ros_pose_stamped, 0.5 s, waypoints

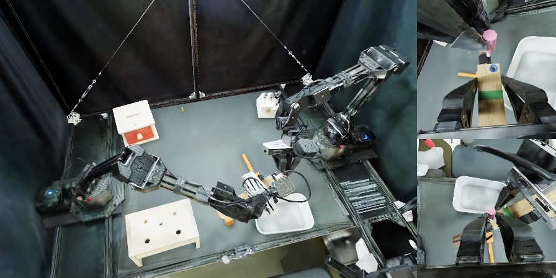R -166 -168 194, -57 14 -81, -1 98 18, 13. L -157 -124 123, 54 -60 -59, -84 -32 -43, 42. Camera -510 150 905, 60 -13 -79, -22 -97 -1
right_pose: {position: {x: -0.1660, y: -0.1679, z: 0.1935}, orientation: {x: 0.034, y: -0.950, z: -0.084, w: 0.299}}
right_gripper: {position: 0.0126}
left_pose: {position: {x: -0.1574, y: -0.1236, z: 0.1234}, orientation: {x: 0.680, y: -0.578, z: 0.446, w: 0.062}}
left_gripper: {position: 0.0418}

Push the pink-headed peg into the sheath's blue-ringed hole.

right_pose: {position: {x: -0.1726, y: -0.1600, z: 0.1790}, orientation: {x: 0.036, y: -0.946, z: -0.081, w: 0.311}}
right_gripper: {position: 0.0000}
left_pose: {position: {x: -0.1572, y: -0.1234, z: 0.1231}, orientation: {x: 0.680, y: -0.578, z: 0.446, w: 0.062}}
left_gripper: {position: 0.0248}
